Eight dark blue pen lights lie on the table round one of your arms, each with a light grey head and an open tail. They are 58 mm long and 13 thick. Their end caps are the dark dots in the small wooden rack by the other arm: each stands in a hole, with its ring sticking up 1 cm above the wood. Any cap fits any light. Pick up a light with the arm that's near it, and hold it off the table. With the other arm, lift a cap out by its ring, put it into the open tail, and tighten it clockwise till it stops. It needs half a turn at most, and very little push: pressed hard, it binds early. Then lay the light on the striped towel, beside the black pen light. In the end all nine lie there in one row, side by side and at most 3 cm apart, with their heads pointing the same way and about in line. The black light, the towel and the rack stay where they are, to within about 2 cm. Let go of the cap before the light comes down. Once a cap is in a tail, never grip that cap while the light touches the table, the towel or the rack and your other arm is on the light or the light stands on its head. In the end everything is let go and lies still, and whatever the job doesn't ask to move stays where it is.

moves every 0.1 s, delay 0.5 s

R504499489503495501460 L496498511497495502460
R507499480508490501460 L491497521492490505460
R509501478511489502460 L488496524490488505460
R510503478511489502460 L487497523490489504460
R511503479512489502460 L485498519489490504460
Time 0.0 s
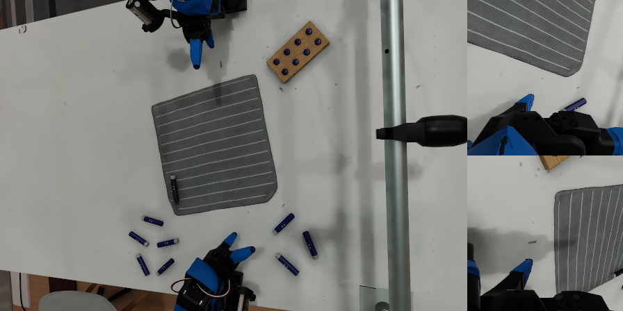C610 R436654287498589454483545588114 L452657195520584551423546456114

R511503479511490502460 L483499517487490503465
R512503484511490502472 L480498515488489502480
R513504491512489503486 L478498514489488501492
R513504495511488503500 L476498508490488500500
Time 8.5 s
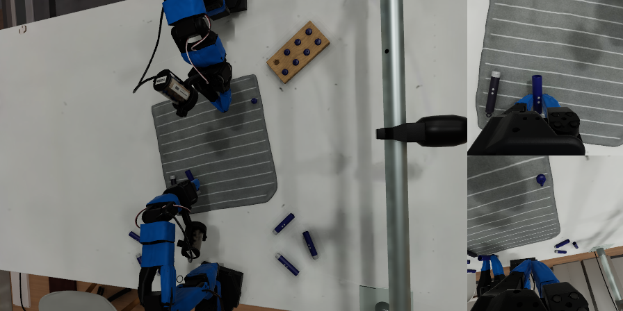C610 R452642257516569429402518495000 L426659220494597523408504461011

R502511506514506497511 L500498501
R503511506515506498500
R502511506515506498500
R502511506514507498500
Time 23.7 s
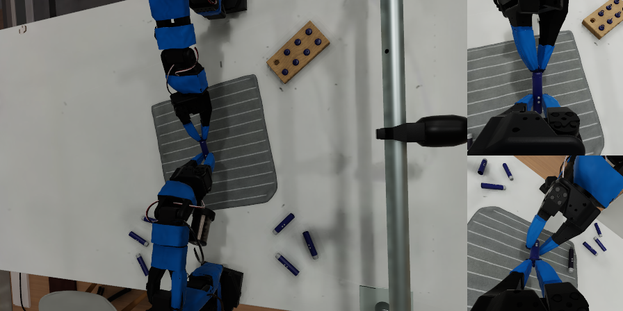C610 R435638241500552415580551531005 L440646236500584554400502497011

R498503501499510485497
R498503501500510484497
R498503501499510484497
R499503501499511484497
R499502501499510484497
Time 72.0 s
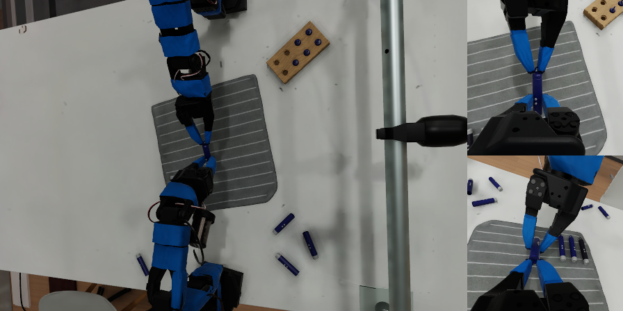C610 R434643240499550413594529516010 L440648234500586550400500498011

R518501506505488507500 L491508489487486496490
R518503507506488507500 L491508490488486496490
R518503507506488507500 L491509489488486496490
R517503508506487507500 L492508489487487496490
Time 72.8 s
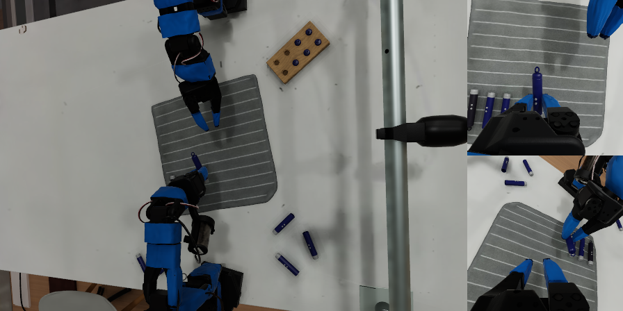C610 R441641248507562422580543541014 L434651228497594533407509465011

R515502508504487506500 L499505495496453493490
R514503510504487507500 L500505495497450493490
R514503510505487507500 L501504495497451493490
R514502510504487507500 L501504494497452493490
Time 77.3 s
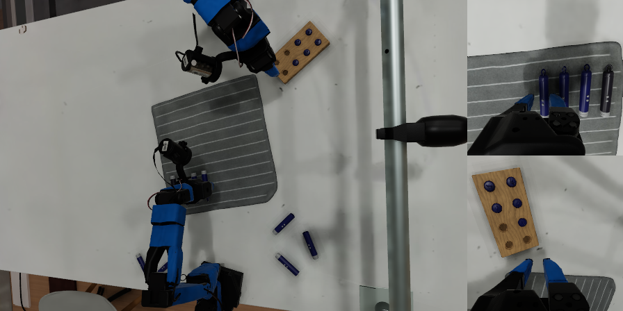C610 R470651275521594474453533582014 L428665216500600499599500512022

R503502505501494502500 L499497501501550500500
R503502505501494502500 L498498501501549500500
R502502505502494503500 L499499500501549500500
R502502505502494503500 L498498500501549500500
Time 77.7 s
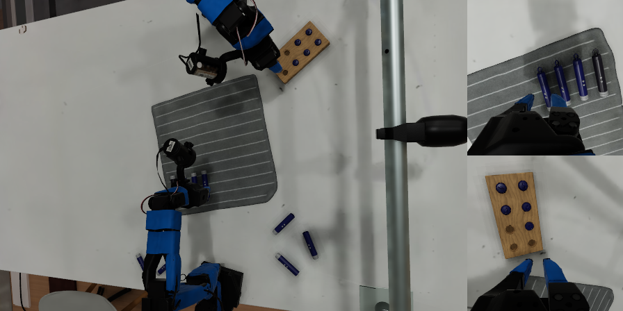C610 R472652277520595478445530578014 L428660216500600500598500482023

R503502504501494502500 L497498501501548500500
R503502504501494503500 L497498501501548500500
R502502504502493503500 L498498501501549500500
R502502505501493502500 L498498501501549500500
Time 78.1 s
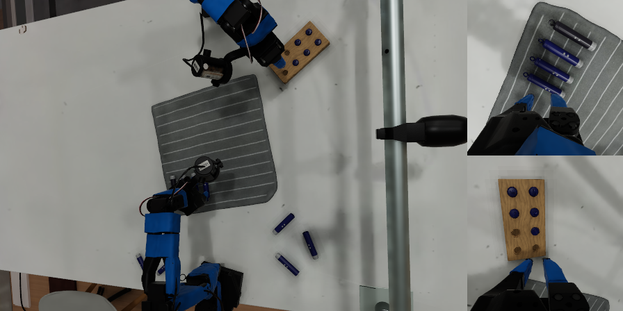C610 R473652279518596481436526572014 L429659217500600500557500418023

R502502505501494502500 L497498501501549500500
R503502505502494502500 L497498502502549500500
R502502505502494503500 L509498501500534500500
R502502505501493502500 L521498500499520500500
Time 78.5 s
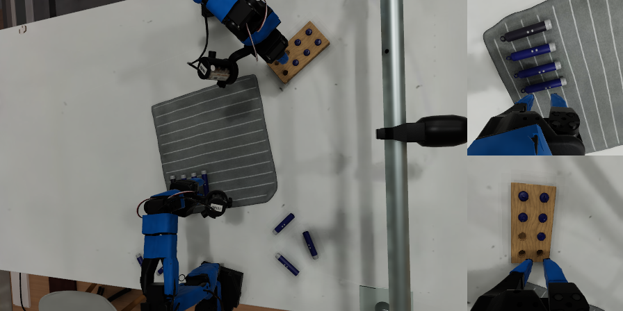C610 R474653281516598485429522567014 L429659216500600500483500402023

R502502504501494502500 L526498499500519500500
R502502505502494503500 L525497499500519500500
R502502505502493503500 L525496497500519500500
R502502504501493502500 L525496495501520500500
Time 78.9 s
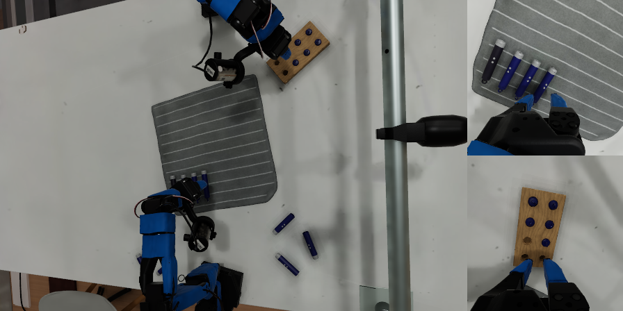C610 R474654284514598488422518560014 L429659216500600501422501438023

R501502504501494502500 L524496493501520500500
R502502505502494502500 L523496491501519500500
R502502505502494503500 L522497491501519500500
R502502505501493502500 L523498490500520500500
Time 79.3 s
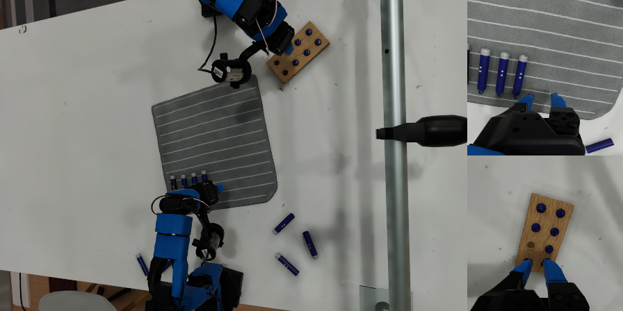C610 R475655286511599491417515553014 L438659216500600500409500459023

R502501504501493502500 L522497490501519500500
R501502504502494502500 L521497489501519500500
R501502505502494502500 L522497490501519499500
R502502505502493502500 L522496490502519499500
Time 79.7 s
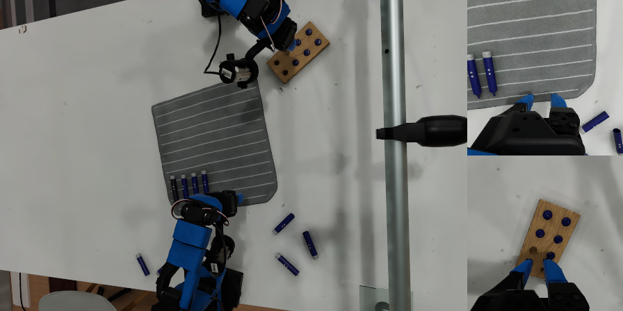C610 R476656288509599494411510544014 L450657213500600500400500491023

R502502504502493502500 L520497487501520499500
R502502504501494502500 L517499483499520500500
R502503504501495502500 L517500485500518500500
R502504503502495503500 L515500489502515498500
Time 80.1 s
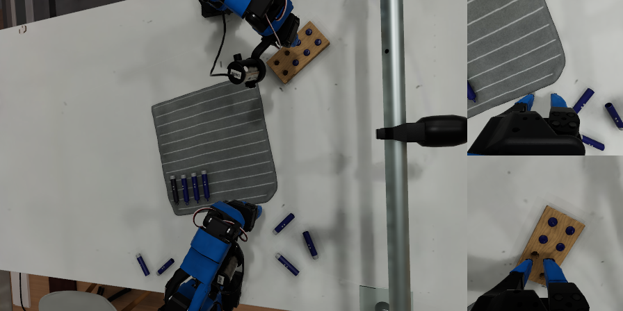C610 R476656290506600496407507535014 L460657209500600500402500520023

R501503501502496502500 L512500492503512498500
R502503500 L506504495501508499500
R503503499499499499500 L503507498501505499500
R504503498 L502507499500504500500
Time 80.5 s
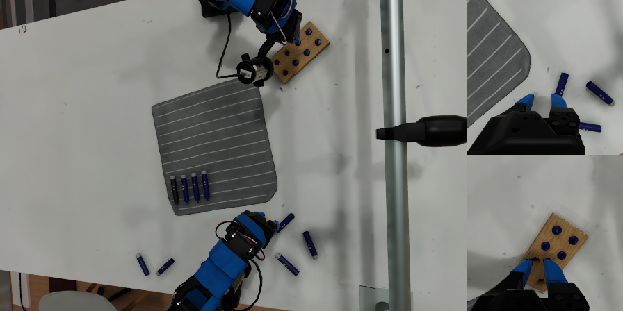C610 R477657292503600498404503526014 L469657203500600500412500547023

R503503498 L501507499500503500500
R504503498499500498500 L501507499500503500500
R505502497498500497500 L501506498499503501500
R504502497 L502506499500503500500
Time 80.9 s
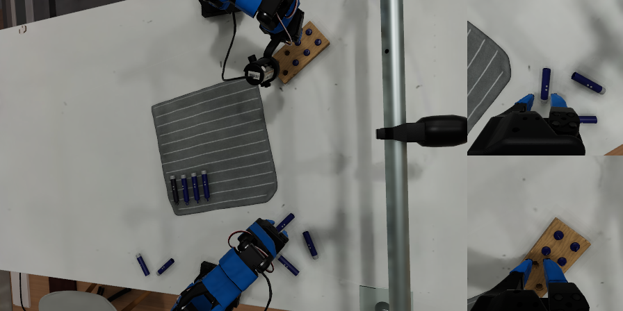C610 R477658293500600500402500521014 L473658199500600500419500559023

R503502498 L502505499
R503501498 L500502499
R503500498
R503500498
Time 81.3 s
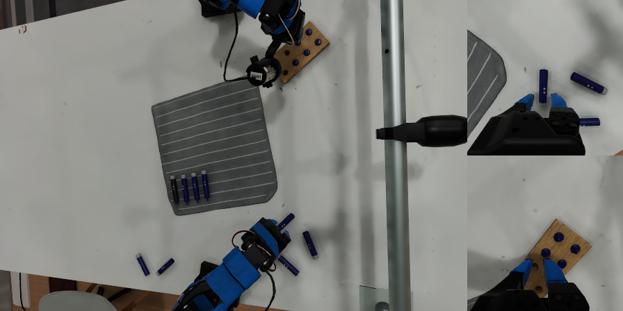C610 R477659293499600500402499521014 L473661198500600500422500563023

R503500499
R503500499
hold
hold
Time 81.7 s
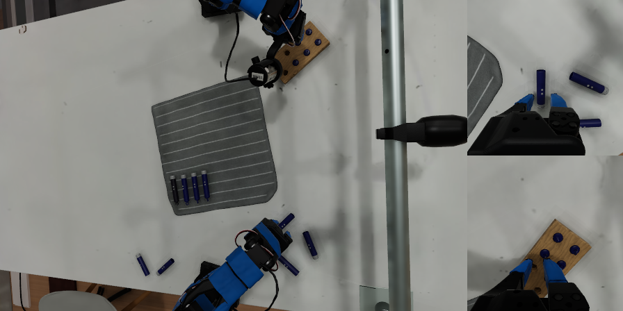C610 R477660293499600501402499521014 L474663198500600500424500565023

hold
hold
hold
R501504499 L499505502
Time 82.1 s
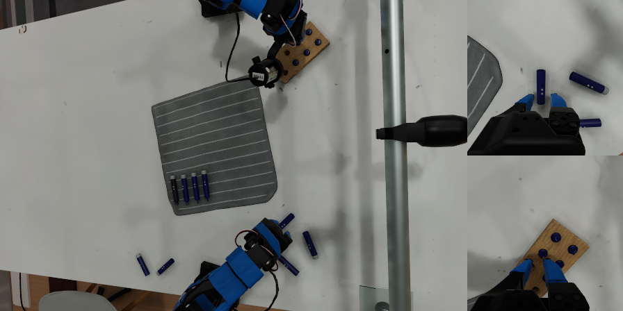C610 R478660293500600500402500520014 L474663198500600500424500565023

R502507499500499500500 L498509503500498500500
R503507500 L497511501
R503507500 L498510499
R503506500 L498509499
R502505500500499500500 L498507500
R502503500 L498505500
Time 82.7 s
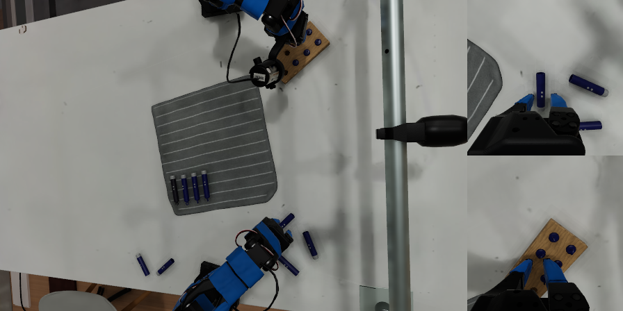C610 R479661292501600500402501520014 L474664198501600501424500565023

L499503500
R501500500500499500486 L498502500499499501476
R500500500500499500486 L498502500499499501476
R500500500500500500495 L498502499499499501487
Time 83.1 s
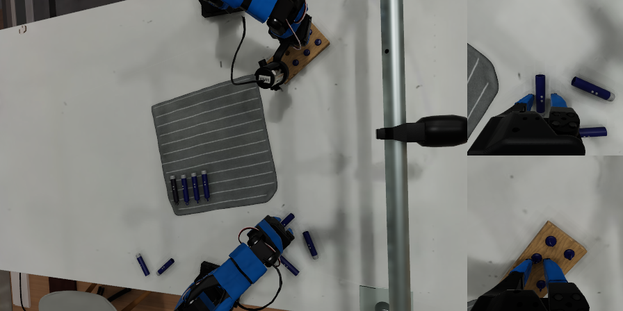C610 R480664292501600500402501519014 L474667198501600501424500565023

L498501500499499501489
L499501500500499500489
L499501500500499500489
R500498500499500499497 L499488500501500499490
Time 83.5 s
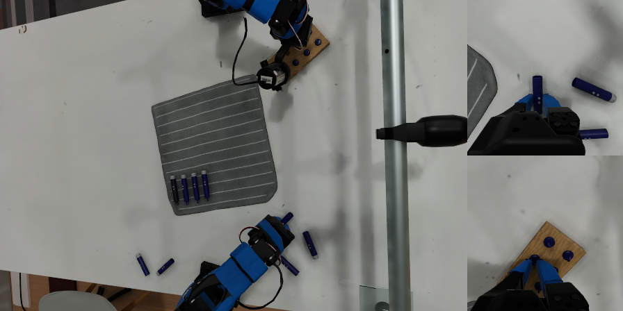C610 R480664292501600500402501519006 L474668198501600501424500565012

R500495500499500498497 L500474500502500498490
R500492500498500496497 L499473507504497497490
R500489500497500495497 L498480514505494495490
R498481496497496495497 L496488519506492495490
R495473493496492496497 L495494522506491495490
R492477482492495493497 L493496522506491496490
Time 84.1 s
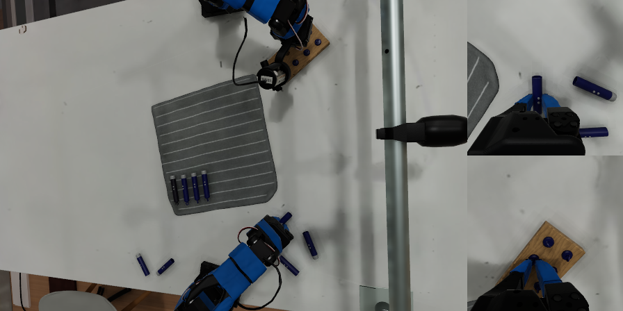C610 R480664292501600499402501519005 L474667198501600501424500565011

R491483470487499488497 L492495520506491496490
R486487468486500490497 L491495519505491497490
R483488470485500492497 L490494520506491497490
R481488471484501494497 L489495520506491497490
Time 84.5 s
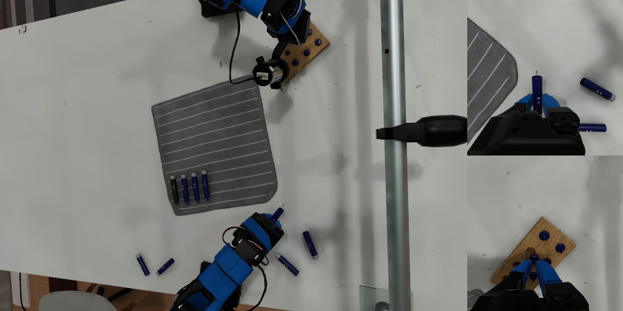C610 R481659291508600495401509512005 L471660203504600505417500556011

R480488472483502495497 L487495519506491497490
R478489474483502497497 L486495518506491497490
R476489476483502499497 L486495518506491498490
R474489477483502501497 L485494518506491498490
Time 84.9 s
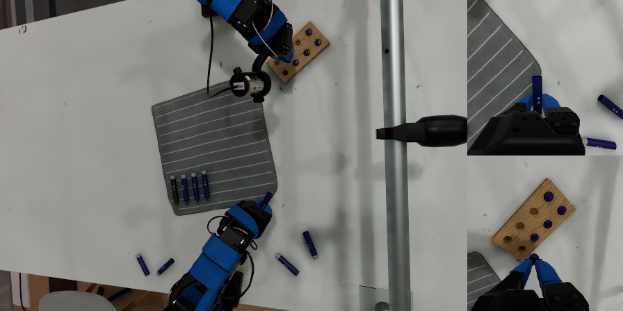C610 R477652280522595479403523504005 L466659210506599511410501544011

R474489479483503503497 L484494517507491498490
R473490481483503504497 L483495516507491499490
R472490483483504505497 L482495515506491499490
R472490485484504506497 L480495515506491499490
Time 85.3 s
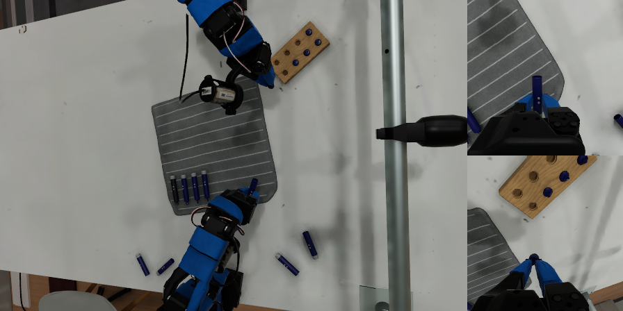C610 R470647268528586457404529497005 L459658217506598518405501530011

R471490486485504507497 L480494514507491500490
R471490487486505508497 L481493514507492500490
R471491490487505509497 L481492513507492500490
R482494495492504505497 L489494509505496500490
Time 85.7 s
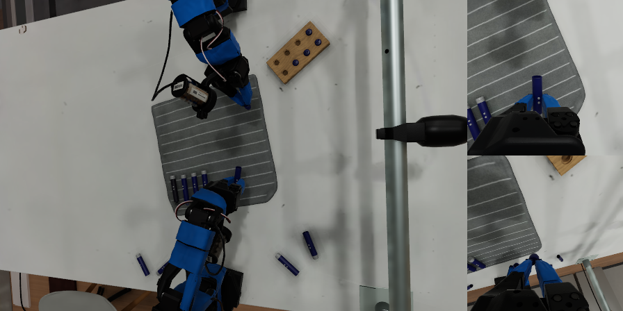C610 R460643259524573436403524491005 L451658223505597526401501516011

R486499493495503504497 L497490509507499500490
R486500489494503505497 L500486511509500500490
R486502490496503504497 L500485510509500500490
R488503492498503504497 L499485510509500500490
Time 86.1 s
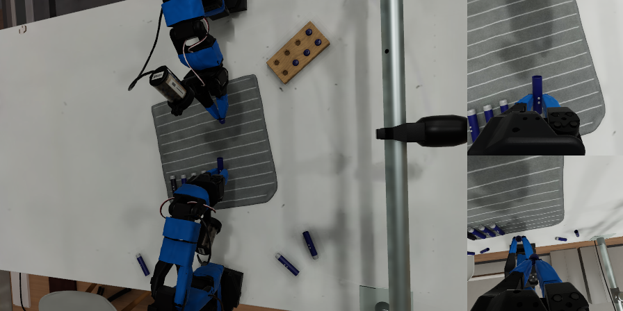C610 R449639253513559420401511492005 L442656227501595532400500502011

R492502495498502502497 L499488508507500500490
R495501496 L500489507506500500490
R497501496 L501487507507501500490
R497502496 L501487508508501500490
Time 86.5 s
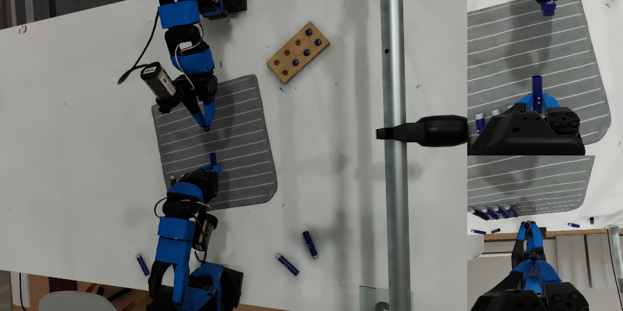C610 R443638249506550414400504495005 L440655230500593538400500499011

R498502496 L501487508508500500490
R498502496 L501486508508500500490
R497501496 L501488507506501500490
R497500498 L501491504504501500490
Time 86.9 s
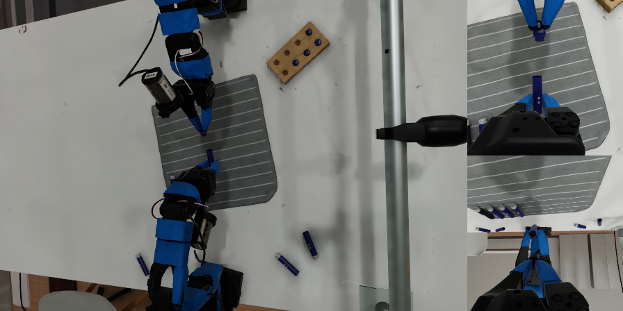C610 R441639247504549413400501496005 L440652232500590543400500498011

R498499499 L501493503504500500490
R498499499 L501494502
R498499500 L501494502
R498499500 L501494502
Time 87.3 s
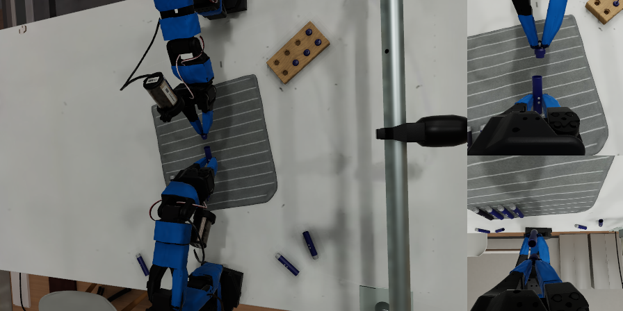C610 R441640246504549413400501496005 L440650234500588548400500498011

L501497501
L500498501
hold
hold
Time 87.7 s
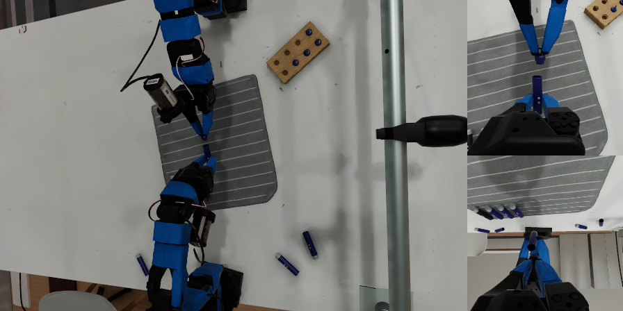C610 R441640245504549413400501496005 L440649234500586550400500498011

R499503498
R498506495
R498506495
R500504496
R500503496
R500502496
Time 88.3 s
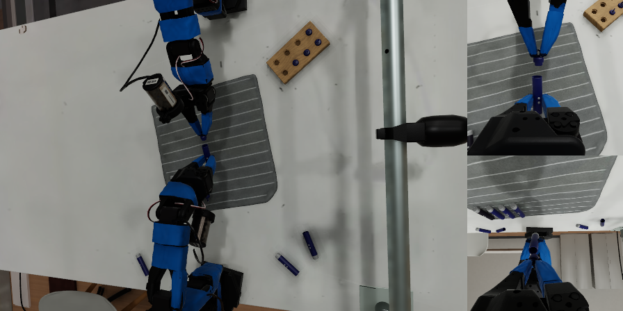C610 R441640245503549413400501497005 L440648235499586551400500498011

R500502496
R500503496
R500504497
R500504497
